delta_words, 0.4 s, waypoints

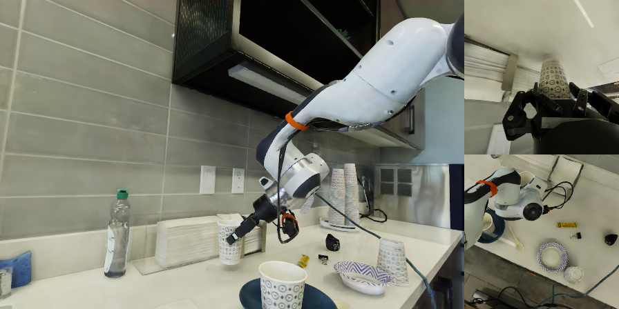R 13 197 703, -69 70 19, -27 0 -96, 77. Camera 295, 0 -8 100, 100 -6 0

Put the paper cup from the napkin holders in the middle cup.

R right 5 up 3 near 8 ccw 1 open 1
